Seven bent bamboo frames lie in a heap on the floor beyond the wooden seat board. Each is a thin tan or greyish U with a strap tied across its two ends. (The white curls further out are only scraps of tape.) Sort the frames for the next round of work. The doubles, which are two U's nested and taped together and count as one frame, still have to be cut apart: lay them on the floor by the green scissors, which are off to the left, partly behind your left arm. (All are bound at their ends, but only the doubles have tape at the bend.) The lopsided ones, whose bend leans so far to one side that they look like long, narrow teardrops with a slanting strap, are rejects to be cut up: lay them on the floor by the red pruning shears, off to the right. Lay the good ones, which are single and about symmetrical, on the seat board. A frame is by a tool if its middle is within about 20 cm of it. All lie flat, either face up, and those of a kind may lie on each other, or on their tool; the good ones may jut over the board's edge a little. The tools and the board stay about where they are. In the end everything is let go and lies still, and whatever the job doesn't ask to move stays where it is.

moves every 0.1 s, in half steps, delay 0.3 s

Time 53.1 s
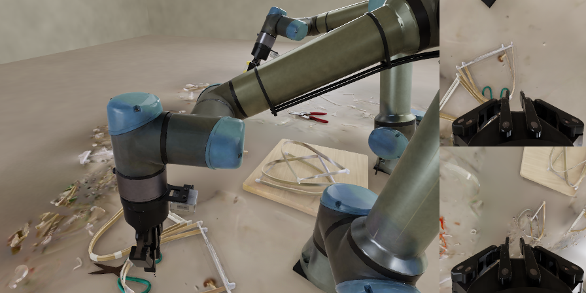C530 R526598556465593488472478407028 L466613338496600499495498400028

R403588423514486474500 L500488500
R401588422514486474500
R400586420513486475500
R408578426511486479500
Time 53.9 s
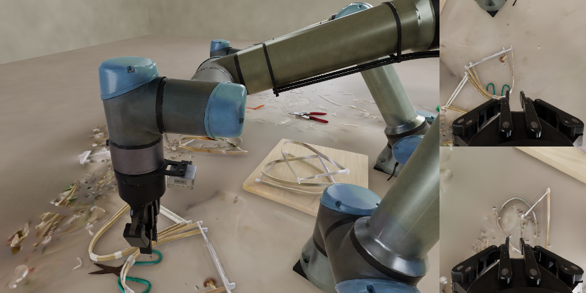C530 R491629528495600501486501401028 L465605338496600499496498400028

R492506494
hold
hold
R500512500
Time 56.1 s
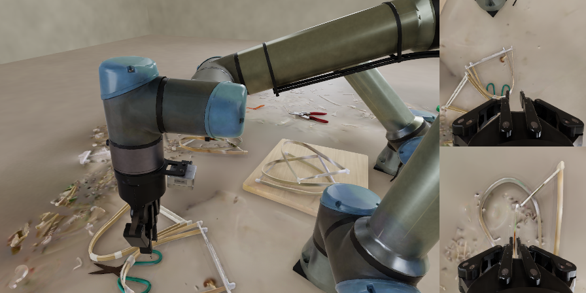C530 R486648524499600505489505401001 L465605338496600499496498400028

R500484500
R500468500
R500432500
R498408501
R498412501
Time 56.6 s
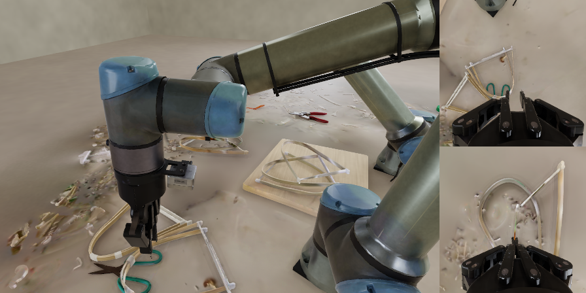C530 R486646524500600504489504401000 L465605338496600499496498400028

R498434501
R498466501
R498482501
R498494501
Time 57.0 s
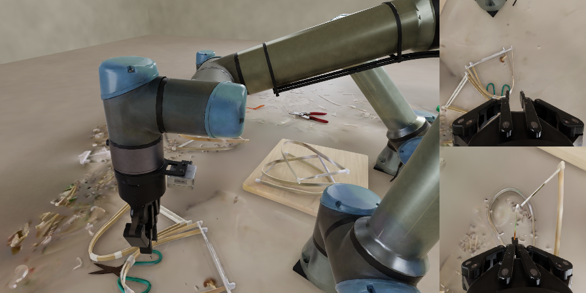C530 R486632524500600505489504401001 L465605338496600499496498400028

R498494501
R498494501
R500496500
hold
hold
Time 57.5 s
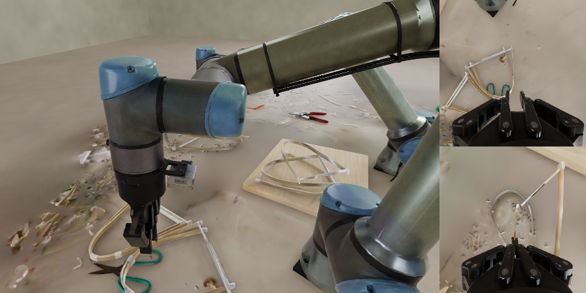C530 R486631524499600505489505401001 L465605338496600499496498400028

hold
hold
R514502507
R526502514
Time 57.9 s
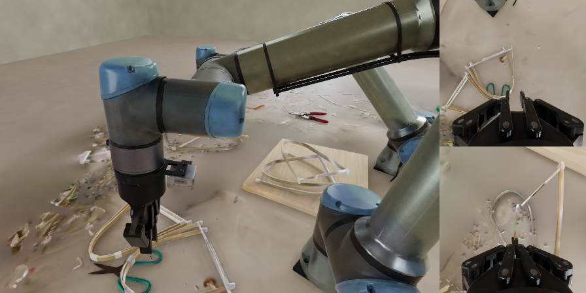C530 R486630524499600505489505401001 L465605338496600499496498400028

R563502535
R589502550
R620504567
R627504572
R637504577
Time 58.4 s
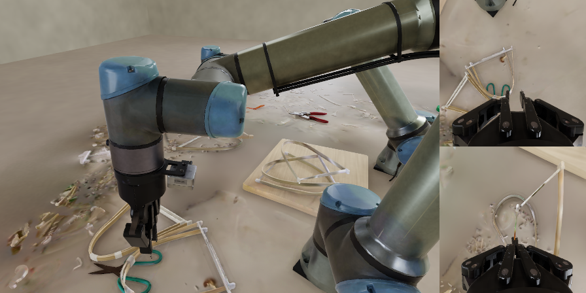C530 R496631530499600505489505401001 L465605338496600499496498400028

R636504575502500499499
R637506577
R637506577
R638506578
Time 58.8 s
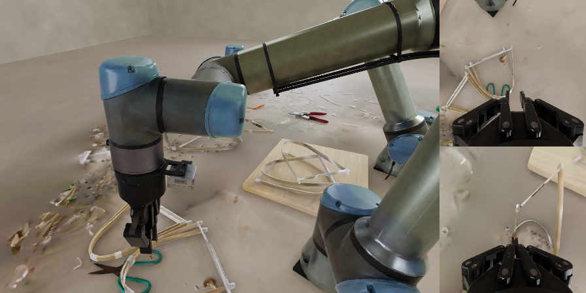C530 R520632543499600505489505401001 L465605338496600499496498400028

R637504577
R637506577
R637506577500500497499
R637506577
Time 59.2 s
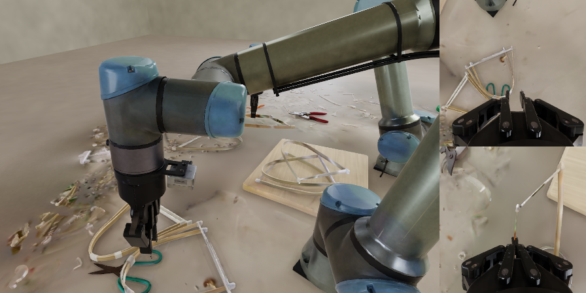C530 R546633557500600505489505401001 L465605338496600499496498400028

R637506577
R638506575
R637508574
R618534564
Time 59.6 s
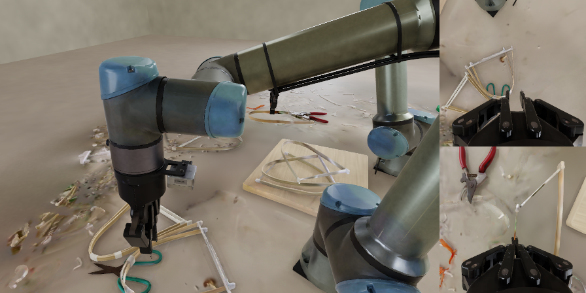C530 R571634572501600505489506401001 L465605338496600499496498400028

R596560554
R552572529
R521568511
R500550497
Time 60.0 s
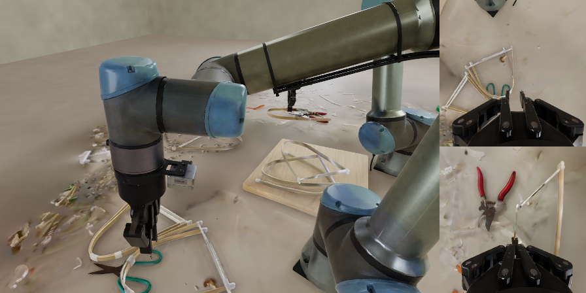C530 R594639584501600506489506401001 L465605338496600499496498400028

R499538498
R499518498
R499512498
R500504497
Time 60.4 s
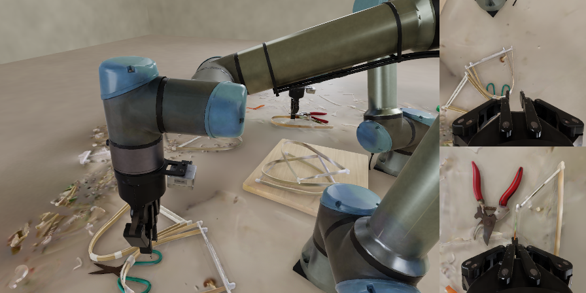C530 R596649586501600506489506401001 L465605338496600499496498400028

R500504497
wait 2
R499502498500500500527
R500500500502500499527
R500500500502500499527
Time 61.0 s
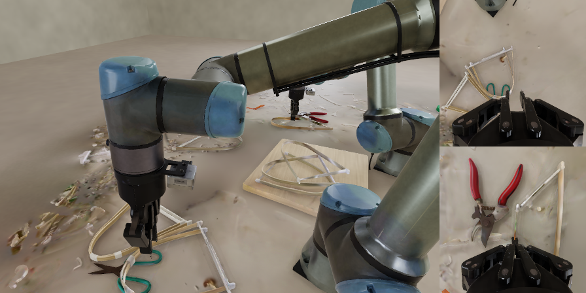C530 R596650585501600506489506401001 L465605338496600499496498400028

R500500500500500500514
hold
hold
hold
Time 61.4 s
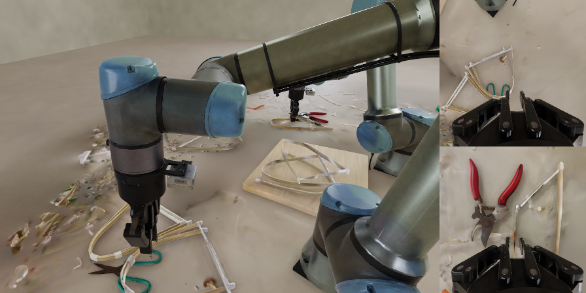C530 R596650585501600506489506401028 L465605338496600499496498400028

hold
R500486500
R500470500
R492430494
R484402490
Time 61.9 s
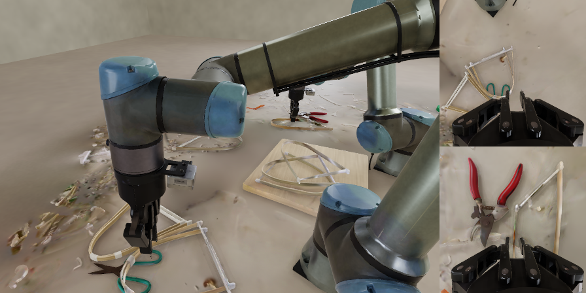C530 R596650585501600506489506401028 L465605338496600499496498400028

R439404471502492499500
R402428456502484499500
R366460442502480499500
R362478440502480499500
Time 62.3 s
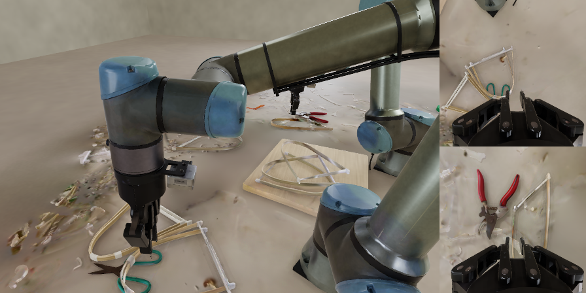C530 R593635583502600506490506401028 L465605338496600499496498400028

R357494437502478499500
R359496437500478500500
R358496439500478500500
R358494439500480500500
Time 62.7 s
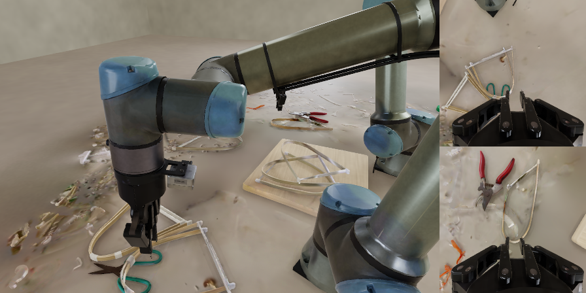C530 R568630572502600507504507400028 L465605338496600499496498400028

R357494437502478499500
R359494437502480499500
R359498437500478497500
R359498437499480498500
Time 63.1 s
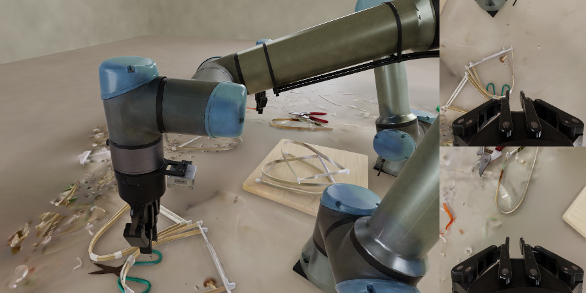C530 R542629561501600507518507402028 L465605338496600499496498400028

R357504437500478500500
R358510436502478499500
R372522442502480499500
R387526450500482497500
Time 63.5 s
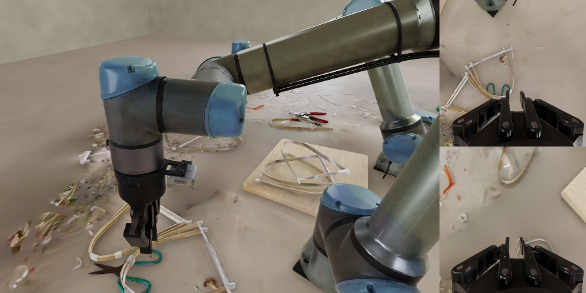C530 R516629550501600507531507405028 L465605338496600499496498400028

R424526465500488500500
R449520476500490500500
R479510489
R489504494
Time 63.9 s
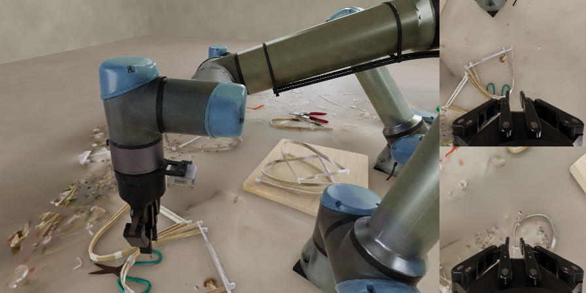C530 R494633540501600508542507409028 L465605338496600499496498400028

hold
hold
R499510498
R500522500
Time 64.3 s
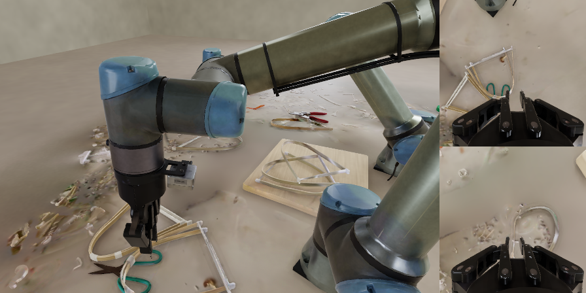C530 R492635539500600508543507410028 L465605338496600499496498400028

R501546502
R503564503
R501564504
R501552504
R500536503
R501528502
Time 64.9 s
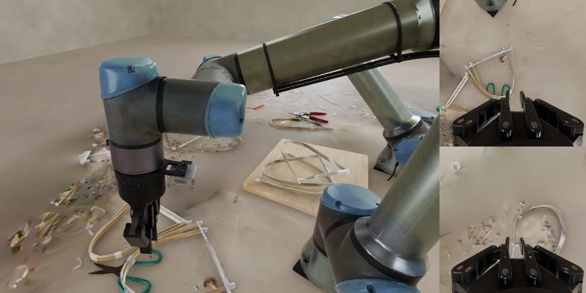C530 R492644540500600508544507410028 L465605338496600499496498400028

R501516502
R501508502
hold
hold
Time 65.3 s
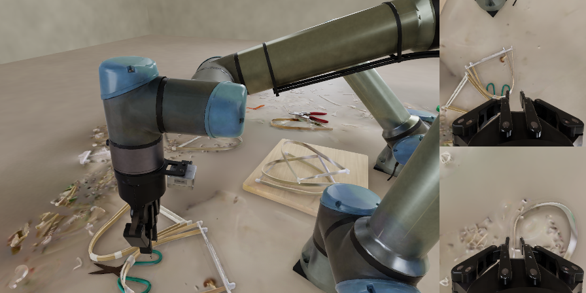C530 R492650540500600508544507410028 L465605338496600499496498400028

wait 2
R500500500500500500472
R500500500500500500472
R500498500500500500473
R500498500500500500489
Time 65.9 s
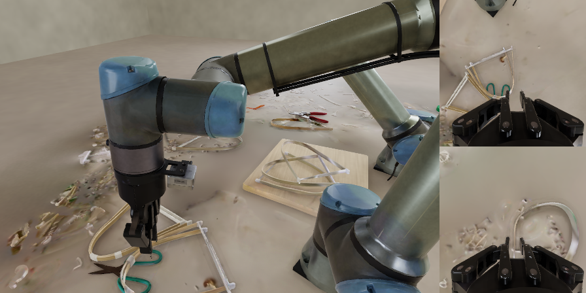C530 R492650540501600508544507410027 L465605338496600499496498400028

hold
hold
hold
R500482500
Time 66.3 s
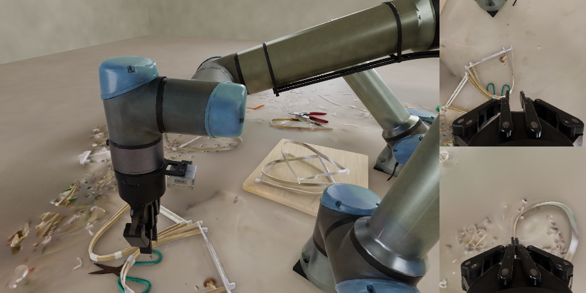C530 R492650540501600508544507410002 L465605338496600499496498400028

R500466500
R500434500
R498412501
R498416501
R498436501
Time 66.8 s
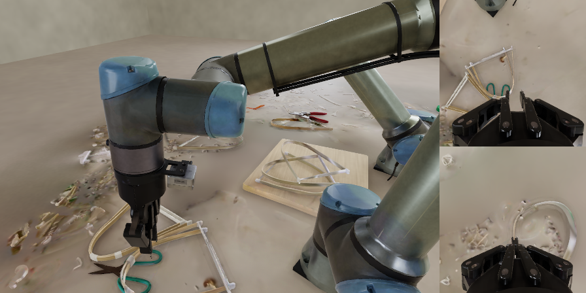C530 R492645540501600508544507410001 L465605338496600499496498400028

R500468500
R500484500
hold
hold
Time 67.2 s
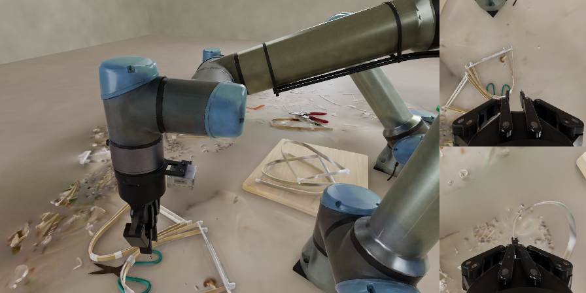C530 R492633540501600508544507410001 L465605338496600499496498400028

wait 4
R511500509
R522500518
R554500546500502500499
R578500564500504500499
R605502586500506500499
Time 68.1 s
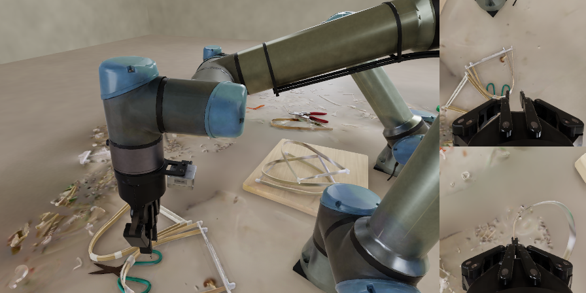C530 R494632542501600508544507410001 L465605338496600499496498400028

R613502592
R621502598497504500499
R623500600497504500499
R623500600500506500499
